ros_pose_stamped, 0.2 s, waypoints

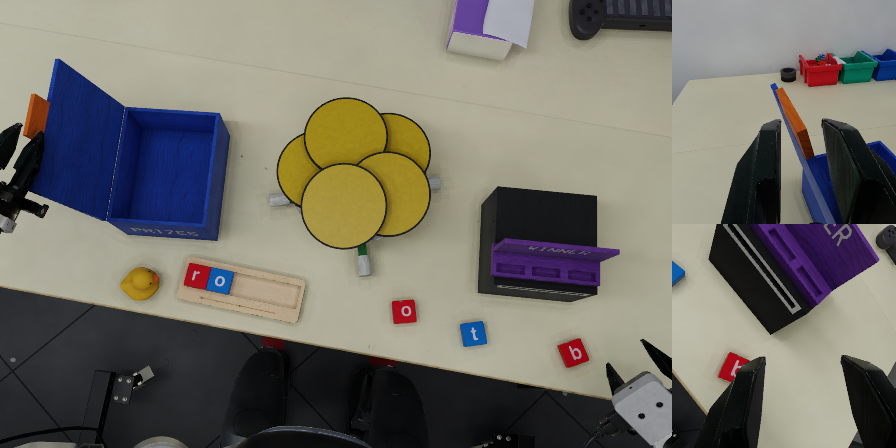R 197 -331 151, 74 28 -62, 64 -57 51, 43. L 327 377 231, 98 -16 -8, -17 -99 -2, 23. Camera 134 -1 846, 24 4 -97, 16 -99 0
right_pose: {position: {x: 0.1967, y: -0.3309, z: 0.1505}, orientation: {x: 0.775, y: 0.455, z: 0.432, w: 0.073}}
right_gripper: {position: 0.0433}
left_pose: {position: {x: 0.3266, y: 0.3768, z: 0.2311}, orientation: {x: 0.733, y: -0.069, z: 0.675, w: 0.048}}
left_gripper: {position: 0.0234}

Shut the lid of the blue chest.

right_pose: {position: {x: 0.1967, y: -0.3310, z: 0.1504}, orientation: {x: 0.775, y: 0.456, z: 0.432, w: 0.072}}
right_gripper: {position: 0.0437}
left_pose: {position: {x: 0.3300, y: 0.3786, z: 0.2252}, orientation: {x: 0.739, y: -0.065, z: 0.669, w: 0.046}}
left_gripper: {position: 0.0238}
